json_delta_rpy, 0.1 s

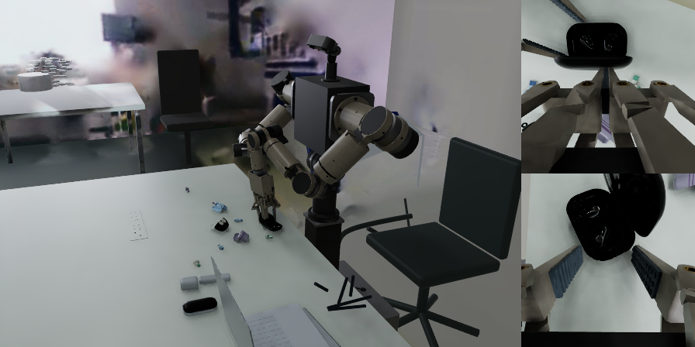R 278 40 16, 11 61 -79, 99 -17 0, 54. L 315 111 76, -16 -5 -99, -28 96 -1, 0. Camera 904 1675 854, -32 -88 -34, -94 34 0

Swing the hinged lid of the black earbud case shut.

{"right": {"grip": 0.63}, "left": {"position": {"x": -10.8, "y": -3.7, "z": -2.5}}}
